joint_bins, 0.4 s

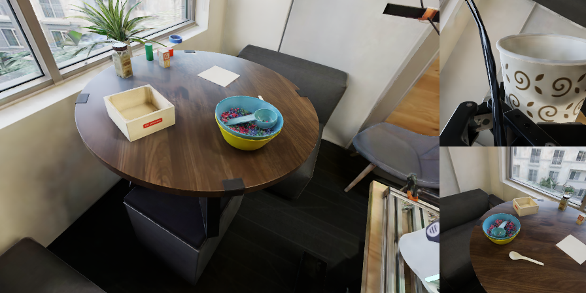R joints 16 15 -50 -71 84 65 -120, 591 37 506, 12 93 -34, -88 -5 -47, 75. Camera 418 512 397, 31 -65 -69, -85 -52 11

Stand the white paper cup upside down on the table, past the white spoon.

141 152 118 89 159 131 136 218
